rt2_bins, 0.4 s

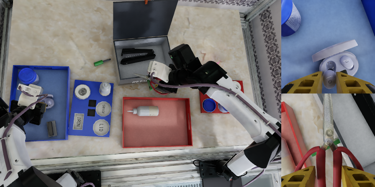R 358 -21 129, 16 33 -93, 94 -32 5, 30. L 291 430 51, 49 -20 -85, -31 -95 5, 14. Camera 153 202 860, 20 -19 -96, -5 -98 19

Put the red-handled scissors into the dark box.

0 165 127 129 128 126 120 255 128 128 128 128 128 128 255
